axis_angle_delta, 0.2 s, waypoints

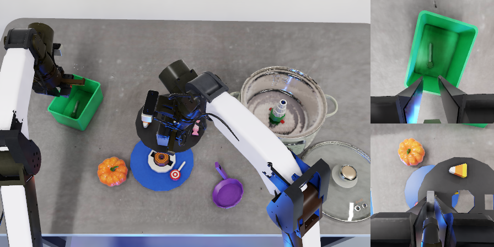R 334 24 175, 4 41 -91, 98 -18 -3, 10. L 486 314 117, 11 -3 -99, -9 -100 2, 23. Camera -39 -15 904, 48 -2 -88, -1 -100 1

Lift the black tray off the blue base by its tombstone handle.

right position: 3.9 -0.6 0.8; rotation: 0.07 -0.31 -0.95 6.6; gripper: 0.0
left position: 0.0 0.0 0.0; rotation: 0.00 -0.38 0.93 0.1
